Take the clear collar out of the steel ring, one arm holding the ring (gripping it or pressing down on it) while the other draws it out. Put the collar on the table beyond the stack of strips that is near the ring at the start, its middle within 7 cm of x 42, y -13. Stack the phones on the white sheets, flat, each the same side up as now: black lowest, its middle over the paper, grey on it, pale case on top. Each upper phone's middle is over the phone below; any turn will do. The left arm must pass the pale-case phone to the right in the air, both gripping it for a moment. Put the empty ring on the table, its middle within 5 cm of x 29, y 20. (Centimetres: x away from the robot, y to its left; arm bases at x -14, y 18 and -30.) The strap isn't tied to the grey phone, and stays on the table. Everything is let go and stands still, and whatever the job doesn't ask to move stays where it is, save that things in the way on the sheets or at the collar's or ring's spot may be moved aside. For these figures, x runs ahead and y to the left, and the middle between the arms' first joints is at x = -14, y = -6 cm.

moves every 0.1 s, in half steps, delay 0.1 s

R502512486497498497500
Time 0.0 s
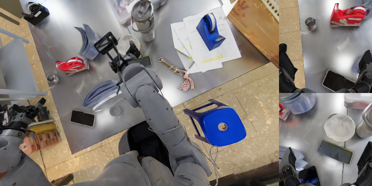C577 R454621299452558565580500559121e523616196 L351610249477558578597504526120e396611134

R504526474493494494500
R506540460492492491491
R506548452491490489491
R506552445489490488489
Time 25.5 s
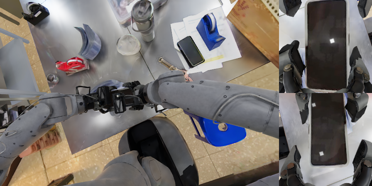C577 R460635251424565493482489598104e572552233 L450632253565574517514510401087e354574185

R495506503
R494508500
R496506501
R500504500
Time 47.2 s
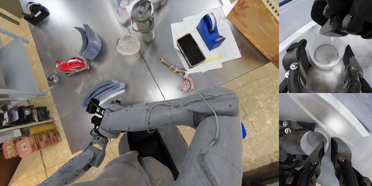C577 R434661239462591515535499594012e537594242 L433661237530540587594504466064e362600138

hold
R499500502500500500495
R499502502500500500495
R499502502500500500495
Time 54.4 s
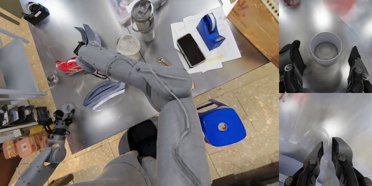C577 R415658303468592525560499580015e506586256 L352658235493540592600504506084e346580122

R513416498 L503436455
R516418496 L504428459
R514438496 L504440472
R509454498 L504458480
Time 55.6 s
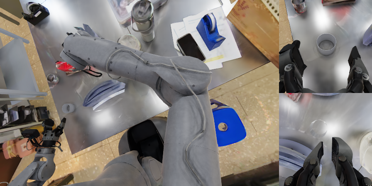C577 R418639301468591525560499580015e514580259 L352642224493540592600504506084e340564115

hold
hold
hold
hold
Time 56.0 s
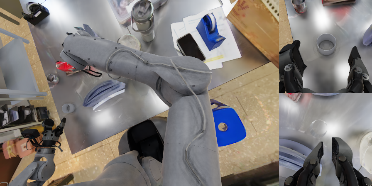C577 R418639301468591525560499580015e514580259 L352642224493540592600504506084e340564115

hold
hold
hold
hold
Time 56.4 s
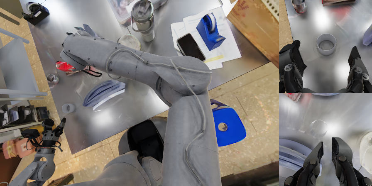C577 R418639301468591525560499580015e514580259 L352642224493539592600504506084e340564115

done
